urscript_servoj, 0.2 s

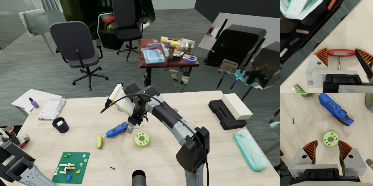R joints 34 111 115 -80 -9 -33, 328 13 196, 10 27 -96, 93 -36 0, 65. L joints 57 148 133 -60 5 14, 319 716 14, 23 18 -96, 68 -73 2, 84. Camera -69 -7 831, 70 -3 -71, -6 -100 -1
servoj([0.6015, 1.9366, 2.0115, -1.4026, -0.1544, -0.5701]) # right
rq_move(103) # right
servoj([1.0014, 2.5859, 2.3258, -1.0387, 0.0877, 0.2391]) # left
rq_move(57) # left

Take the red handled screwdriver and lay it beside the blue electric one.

servoj([0.6351, 1.8648, 1.9284, -1.3177, -0.1466, -0.5299]) # right
rq_move(115) # right
servoj([0.9830, 2.4134, 2.2136, -1.0620, 0.0853, 0.1929]) # left
rq_move(153) # left
